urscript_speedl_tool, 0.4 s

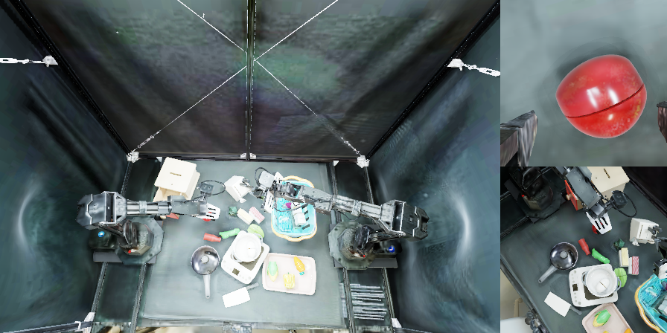R 29 966 369, -76 59 26, -34 -1 -94, 0. L -179 1158 344, 4 97 25, 97 2 -23, 64. Camera 1229, 2 89 45, 100 -2 0

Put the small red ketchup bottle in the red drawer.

speedl(in_tool([0.000, 0.000, 0.000, 0.00, 0.00, 0.00]), a=5) # right
rq_move(253) # right
speedl(in_tool([-0.002, 0.001, 0.005, -0.07, 0.00, 0.32]), a=5) # left
rq_move(0) # left
